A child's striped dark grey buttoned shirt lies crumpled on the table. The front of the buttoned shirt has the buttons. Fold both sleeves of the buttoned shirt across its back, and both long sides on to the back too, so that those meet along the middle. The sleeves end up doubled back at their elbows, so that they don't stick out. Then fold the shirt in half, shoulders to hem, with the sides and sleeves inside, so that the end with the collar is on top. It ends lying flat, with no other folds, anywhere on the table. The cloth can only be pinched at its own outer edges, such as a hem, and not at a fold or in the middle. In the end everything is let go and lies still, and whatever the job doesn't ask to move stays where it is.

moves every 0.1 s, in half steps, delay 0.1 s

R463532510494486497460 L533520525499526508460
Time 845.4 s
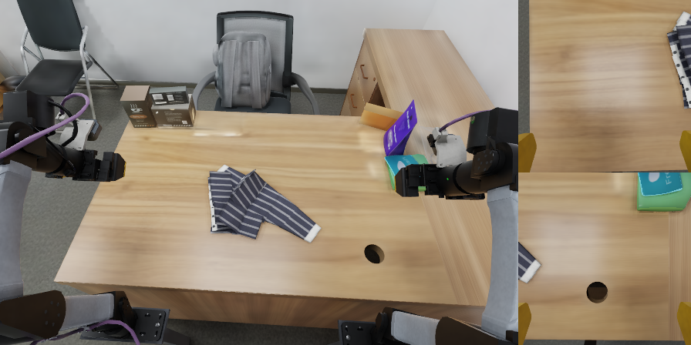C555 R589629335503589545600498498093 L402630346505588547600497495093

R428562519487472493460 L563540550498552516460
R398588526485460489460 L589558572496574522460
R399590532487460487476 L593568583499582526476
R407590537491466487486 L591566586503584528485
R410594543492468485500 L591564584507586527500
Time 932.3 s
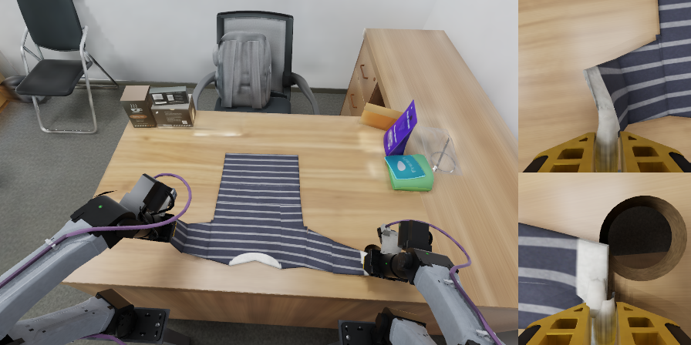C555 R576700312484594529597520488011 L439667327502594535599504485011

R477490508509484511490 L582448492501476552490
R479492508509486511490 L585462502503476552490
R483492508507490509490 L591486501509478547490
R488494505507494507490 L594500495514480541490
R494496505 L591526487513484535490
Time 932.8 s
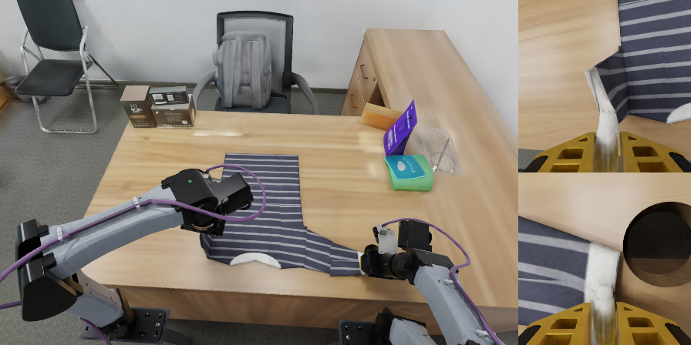C555 R573699313478593530597525496011 L465660328478591536596527489011

R498496504 L591546487511486529490
L585570490510488523490
L585582490514490517490
L583592490512492515490
L588600491509494513490
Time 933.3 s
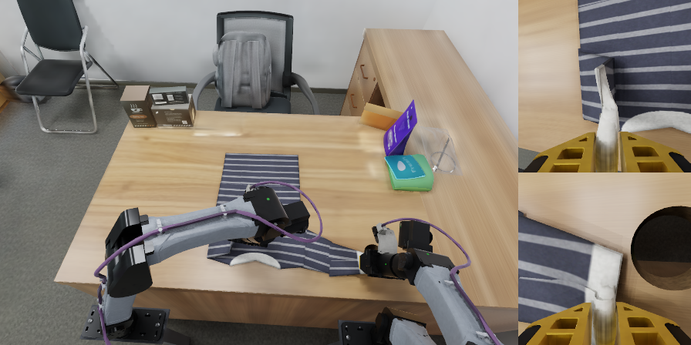C555 R573698313476592532596526497011 L486673326468587538593537494011

L578596494511494507490
L564592496510494501490
L538560496510496499526
L526534499510496497526
L520532496506496497521
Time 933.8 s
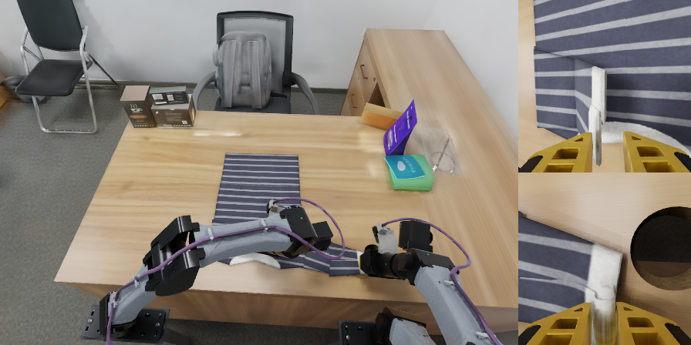C555 R573698313476592532596526497011 L496685326466585540592538497035

L511526493
L509524491
L507524491
L505520493
R489478507497500490490 L502510496
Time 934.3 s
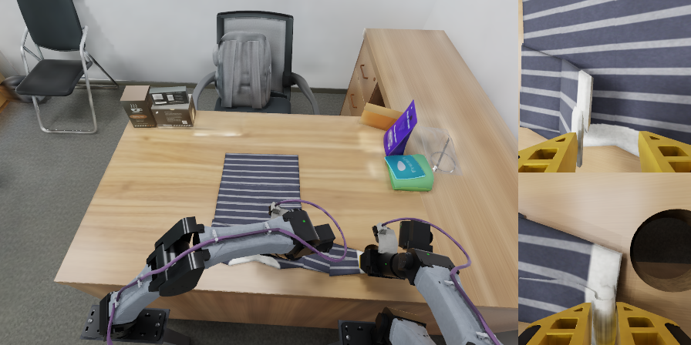C555 R573698313476592532596526497011 L498689325466585541592538498037

R477452516498500482490
R460416524497502472490 L515460490507500493500
R454396523497508464490 L532424479509500485500
R452392505490514459490 L491422491511502471500
R457400488487520453490 L431440509513502465500
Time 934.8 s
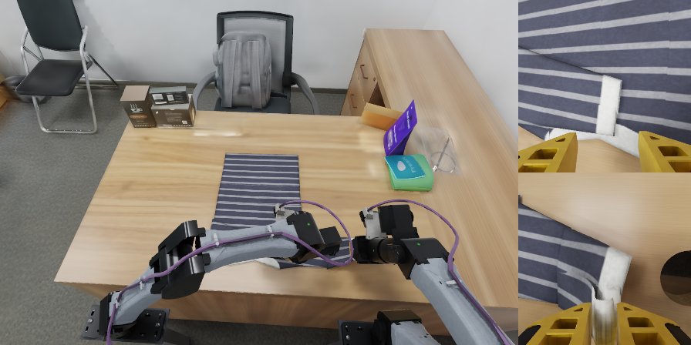C555 R560681321484592537599515507011 L504683323475586545596529499037

R454418480485524449490 L373454534505502473500
R450430479487526445490 L380444564503502470500
R444440485490526443490 L389452577500506476500
R441442492494524440490 L378474568495512488500
R436454502498522440490 L373490557497518490500
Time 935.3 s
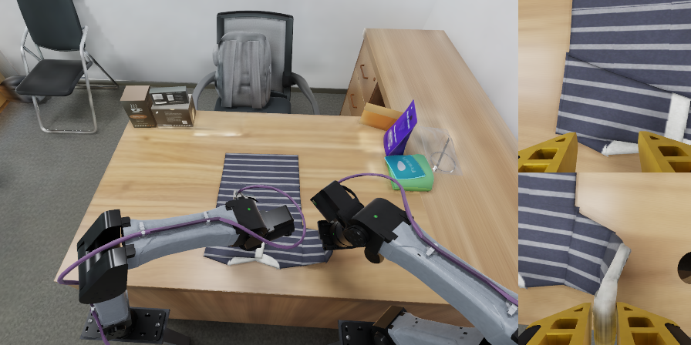C555 R539664321506595532600492505011 L474676331479587545598521504037

R433462509500520440490 L372494553505522485500
R428486507505518445490 L375498554512524483500
R426502501511514453490 L381498560520524482500
R427528493512510463490 L390504565527524485500
R425542493515508470490 L390510569531526489500
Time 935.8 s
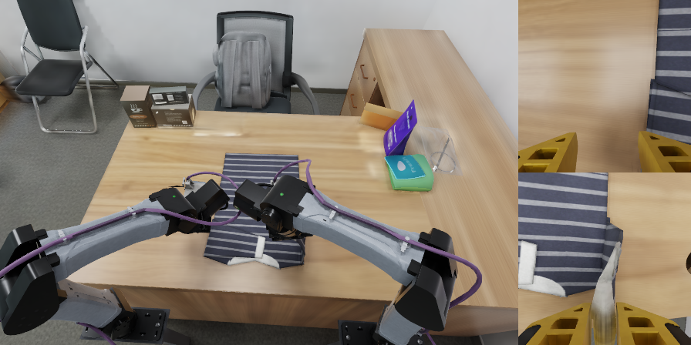C555 R515663323526591532596473499011 L442678340482586549598519503037

R427560497511508473490 L408508565533526493500
R426572501509506471490 L426502563534528497500
R430582501507504471490 L473490553530528495500
R434590498505502469490 L504482540524526494500
R447582497510502481490 L521476530519522492500
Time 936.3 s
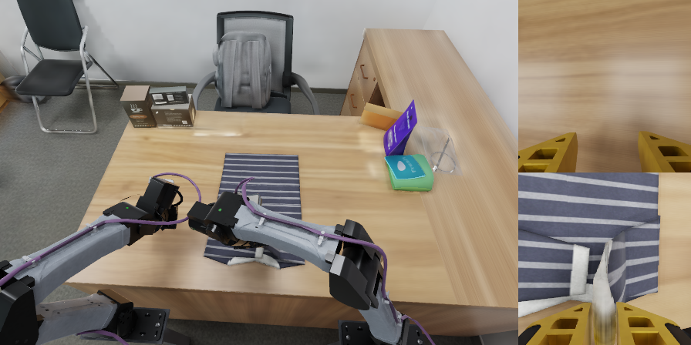C555 R494679324532589532594467495011 L424683348483580558598520500037

R457572496515500492490 L520478520515516490500
R482542496516500494527 L517482514513514491500
R490526501514500495527 L515484511511512491500
R498524500509500493521 L511486509511508493500
R512522495507500485500 L507490507508504495500
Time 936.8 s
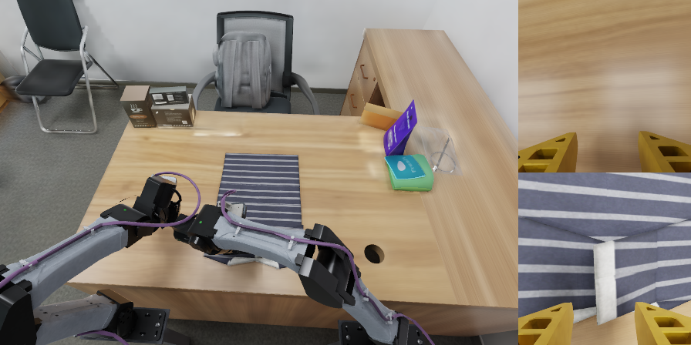C555 R487686324529589536596471493037 L426681349490577563598518494037

R516522494504498483500 L503496506
R519520492504498482500
R519520492504498482500
R516514494503498486500
R497468486504498498500
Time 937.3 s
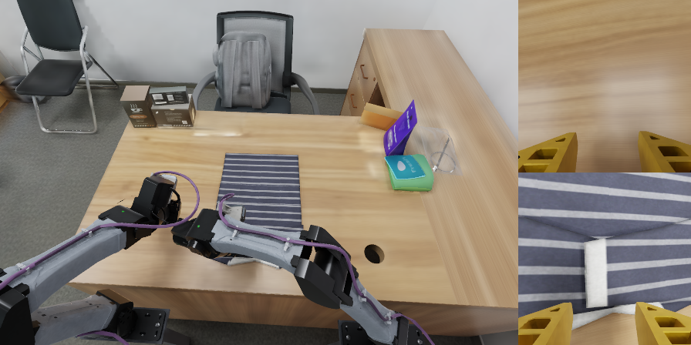C555 R487689324533586538594468493037 L427680350491576564598516494037

R478424478507500507500 L498502498
R515416490511500529500 L536514497
R561426506516500545500 L574526495496498498500
R617438523508502541500 L606536494
R610424552507502548500 L614532499498492500500
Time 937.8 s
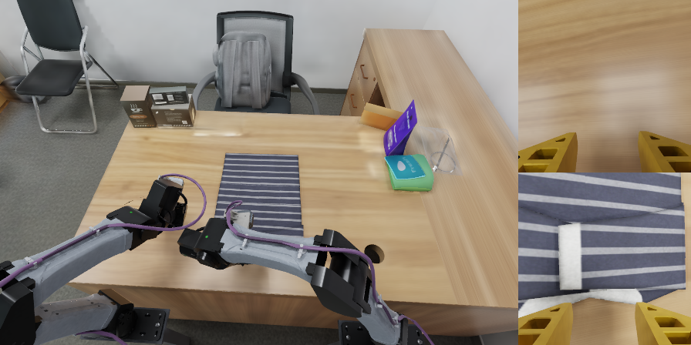C555 R500683319530586540595471492037 L436686348494579561598517488037

R601432565500498540500 L611514509508486499500
R612452553493492527500 L610510513512484497500
R617468543490486519500 L595510511514484499500
R622470538492482519500 L583510510514484499500
R622472538502478522500 L549500511512484499500
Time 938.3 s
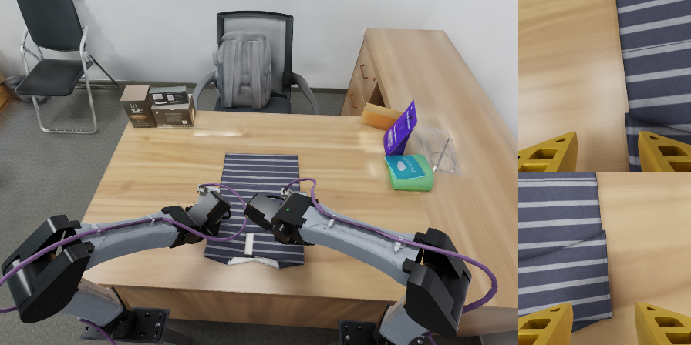C555 R530676329524590536597479486037 L458692347494579561598517487037

R623474542512476523500 L523492514512486499500
R619478545522474520500 L505488514510488501500
R616480553530472517500 L503490512508490503500
R612482561537470510500 L503492510506492503500
R613482569543468506500 L505492510506492503500
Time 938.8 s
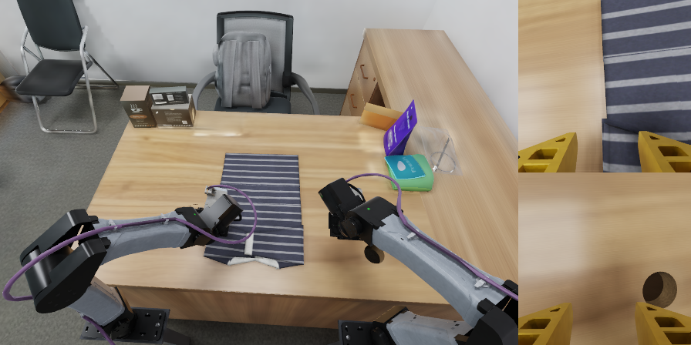C555 R564677332522589539597482486037 L461692348493578563598515492037

R596478573544466500500 L503496506504494504500
R582470574546466496500
R535460571542466498500 L496502496
R502452562538470500500 L496502496
R481448556535474505500 L496502496
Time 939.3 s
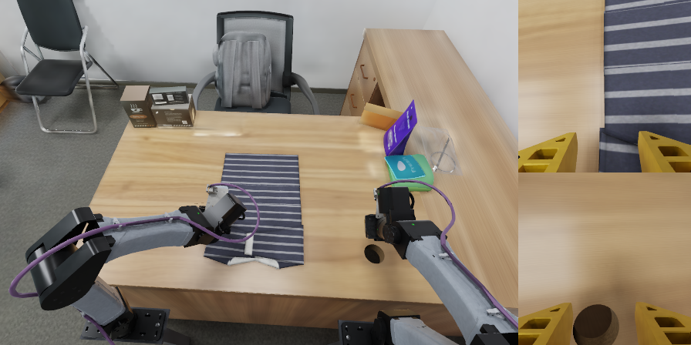C555 R584681336523584548597479490037 L462690349491575565599516495037

R478450546531480507500 L495504494
R482454540527484507500 L495504494
R481456536527484507500 L498504496
R485460532523488506500 L498504498
R490470525518492504500 L500502498
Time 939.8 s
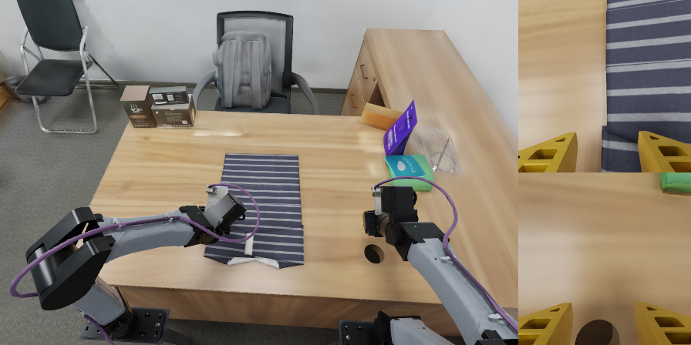C555 R581677340518580557598481496037 L461691349490576564598517495037

R496484518510498503500
R499492512506500501500
R501496506
hold
hold
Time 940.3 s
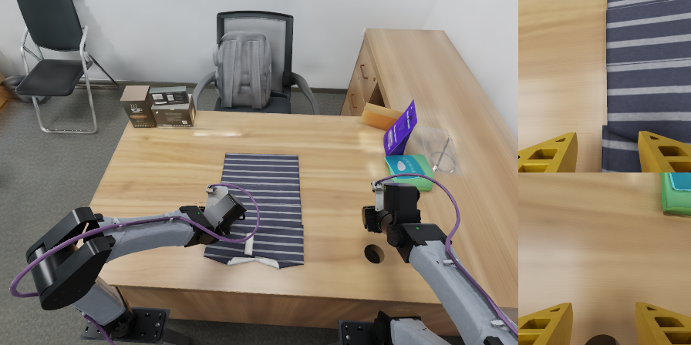C555 R581675342516577561598482497037 L461691349490576564598517495037

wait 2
L498516520
L496528539
L497534551
L501528556
L511514555505504491500
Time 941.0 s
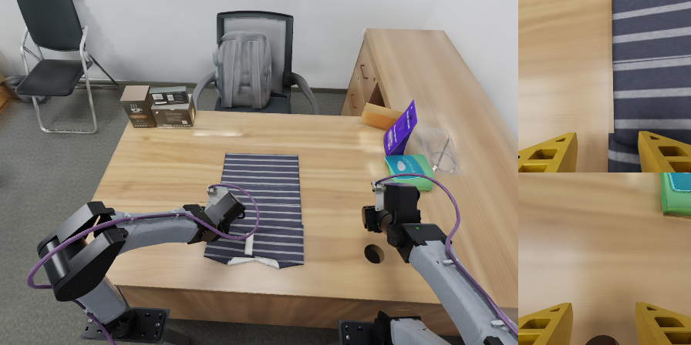C555 R581675342516577561598482497037 L458697352486577562598522496037

L519502546507506489500
L518502540507504489500
L515504533507504489500
L513510531505504489500
L511510529505502491500
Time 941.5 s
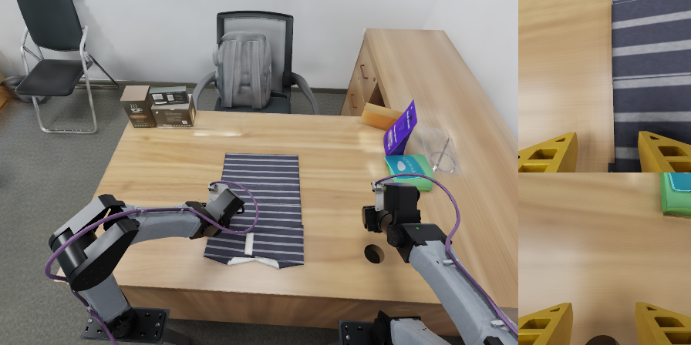C555 R581675342516577561598482497037 L459699356487577563598521495037

L509512527503502492500
L509514527503502492500
L508508525503502492500
L510504523505502491500
L510504519503502492500
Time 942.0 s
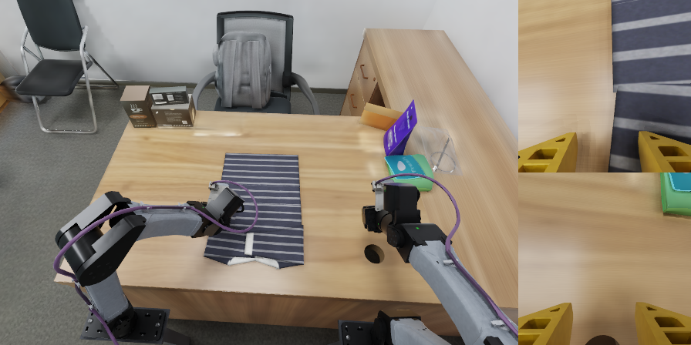C555 R581675342516577561598482497037 L459701358487577563598520495037

L510504517503502492500
L510504517503502492500
L510504517503502492500
L507504513501502494500
L507504507
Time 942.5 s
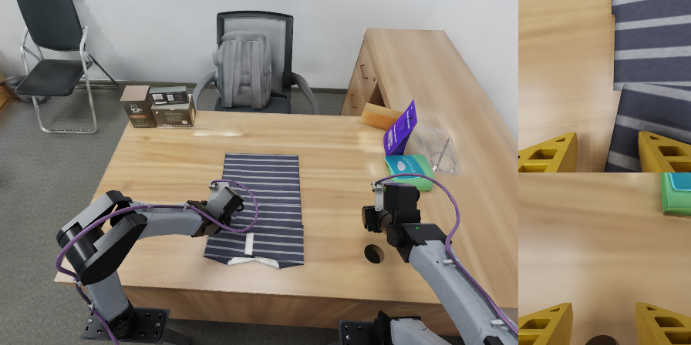C555 R581675342516578561598482497037 L459701360489576564598519495037

L506504503
L504502502
L504502500
L502496500
L502488498
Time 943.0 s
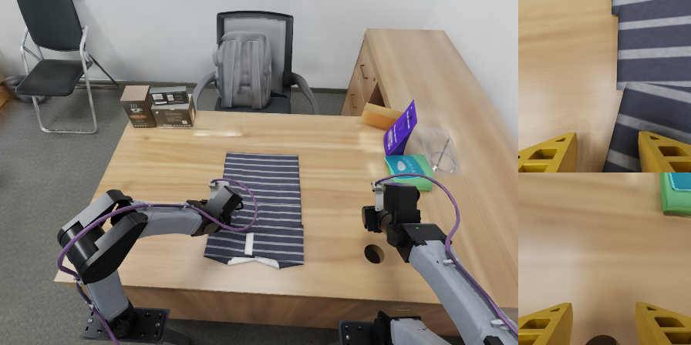C555 R581675342516578561598482497037 L460701360490576565598518495037

L502490498
L502494498
L500494498
L500494498
L500494498
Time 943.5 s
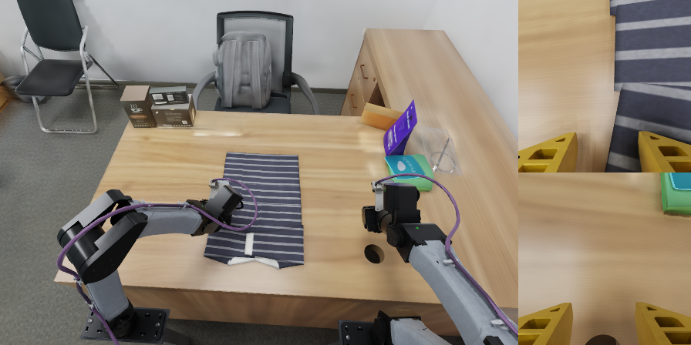C555 R581675342516578561598482497037 L460702360491576564598517494037

L500494498
L498494498
L498494498
L496496496
L496496496
L494496497
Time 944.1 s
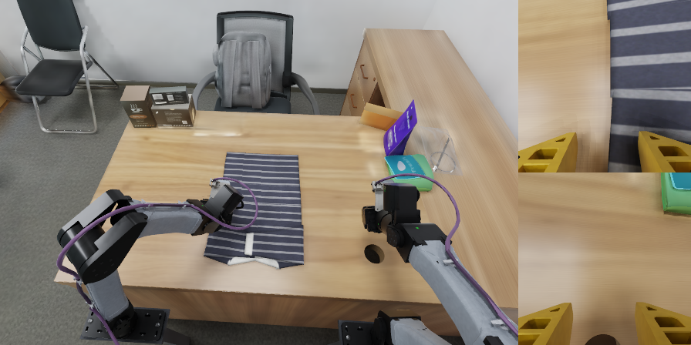C555 R581675342516578561598482497037 L461701360492576564599516494037

L494496497
L496496498
L496496498
L496496498
L496496498
L496496498
L496496500
L496496500
L498494500
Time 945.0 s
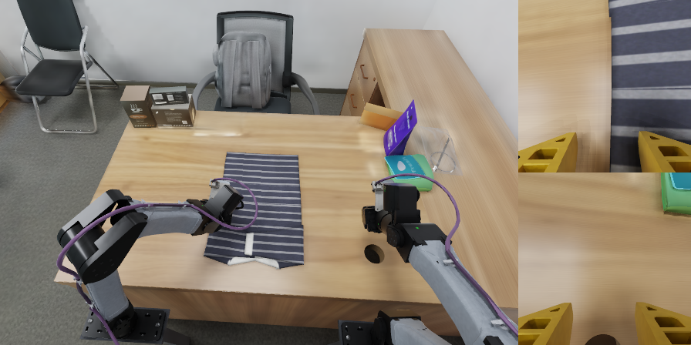C555 R581675342516578561598482497037 L460702360491577564598517494037

L498496500
hold
hold
hold
hold
L502498502502500498463
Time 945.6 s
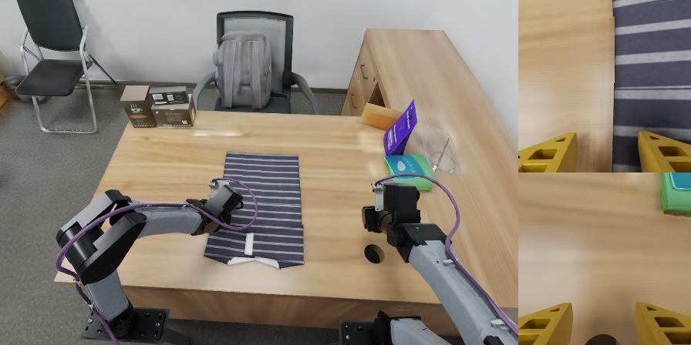C555 R581675342516578561598482497037 L460701360490576564598518494037

L502500502502500498463
L502500500500500498484
L502500500500500498489
L502500500500500498489
L502500500500500498489
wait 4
L506482499
L510464499
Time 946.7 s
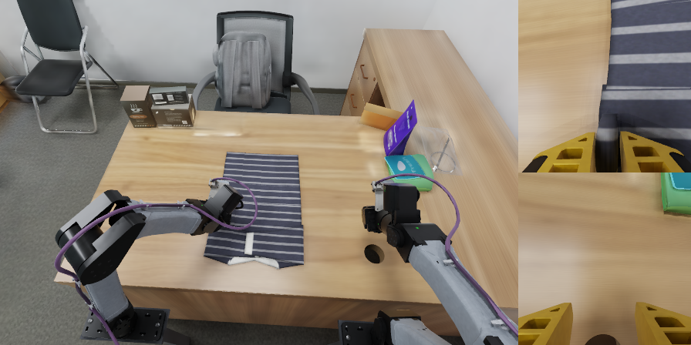C555 R581675342516578561598482497037 L460701360490576564598517494012

L522438500500500500490
L532422501
L546418498499500506490
L547424489497498512490
L549438485496496520490
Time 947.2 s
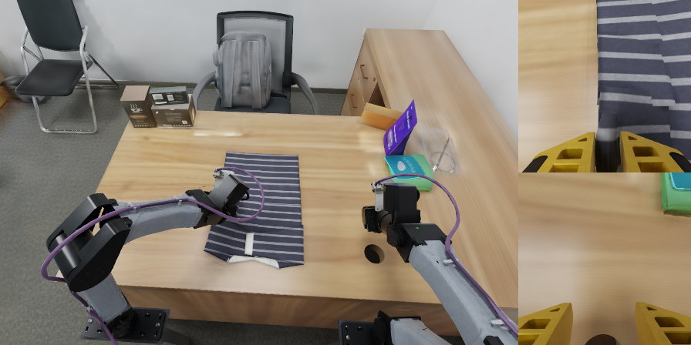C555 R581675342516578561598482497037 L468686362494575566599515493012

L549452485494494525490
L553482485493494533490
L553508483492492539490
L554526481493492549490
L555530483495492553490
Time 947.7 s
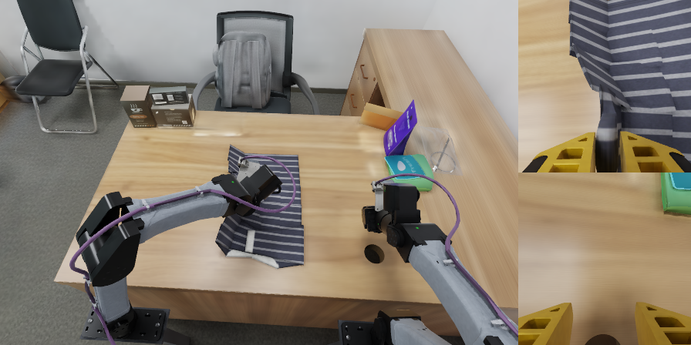C555 R581675342516578561598482497037 L486675361487573567597524492012

L551542483498492559490
L543552484498492564490
L527570483499492570490
L512582483499494576490
L478582482503494568490
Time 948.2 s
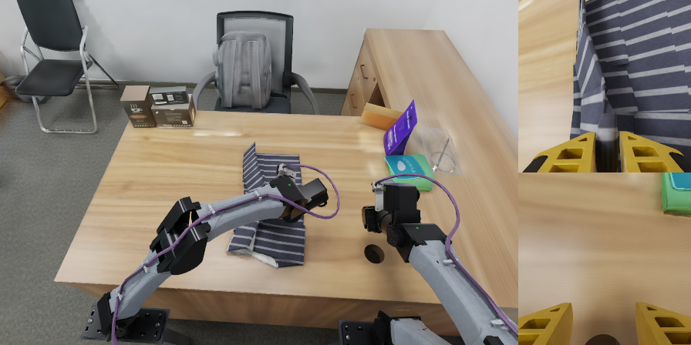C555 R581675342516578561598482497037 L504683361468566568588548495012

L454576482505494556490
L444546483504496544490
L459526492505498530490
L471520493502498524490
L475518492500500522490
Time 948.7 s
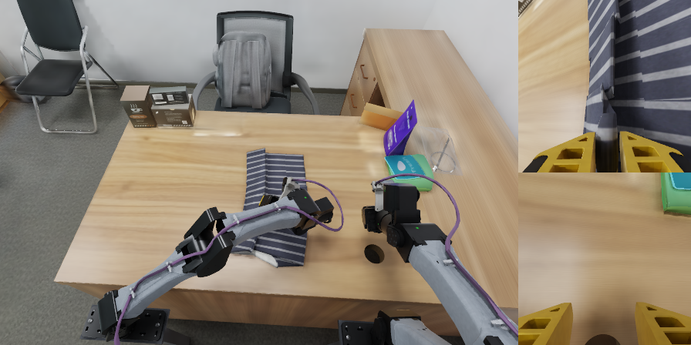C555 R581675342516578561598482497037 L501691360457559568579561498012

L479516492500500520490
L479518492500500520490
L481520492498500518490
L485520491498500516490
L491516493497500510490
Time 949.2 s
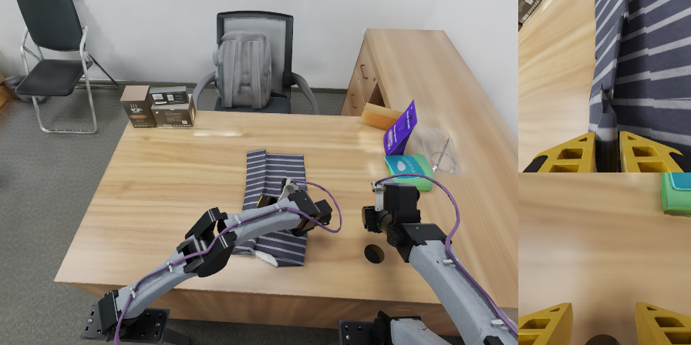C555 R581675342516578561598482497037 L499692360453555569575566499012

L495506494
hold
L502494500
L502494500
L502496500
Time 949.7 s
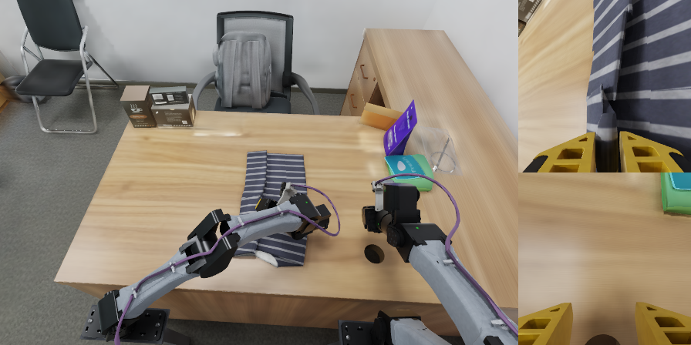C555 R581675342516578561598482497037 L498693359451554568573568498011

L502496500
L502496502
L502496500
L502496500
L502496500
L502496500
L502496500
L502496500
L502496500
L502496500
L502496500
L502496500502500498519
L502496500504500496519
L502496502502500496516
L504494504503500494500
L517472492509500487500
